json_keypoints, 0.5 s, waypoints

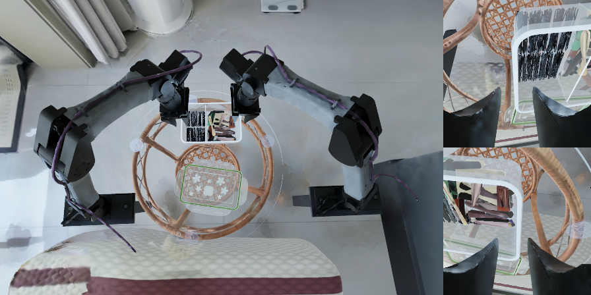R 265 -61 80, 0 16 -99, -1 -99 -16, 32. L 264 130 72, -1 -15 -99, -2 -99 15, 36. Camera 4 7 873, 21 -1 -98, -4 -100 0
{"right": {"points": [264.3, -80.7, 198.9, 265.0, -35.6, 84.7, 264.6, -87.4, 76.3]}, "left": {"points": [265.0, 147.5, 191.2, 263.6, 102.5, 76.6, 264.5, 157.4, 68.4]}}

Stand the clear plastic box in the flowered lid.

{"right": {"points": [259.8, -80.6, 172.5, 258.7, -45.0, 56.4, 258.6, -81.7, 51.1]}, "left": {"points": [265.2, 145.4, 171.9, 262.9, 110.0, 55.7, 263.3, 146.9, 50.5]}}
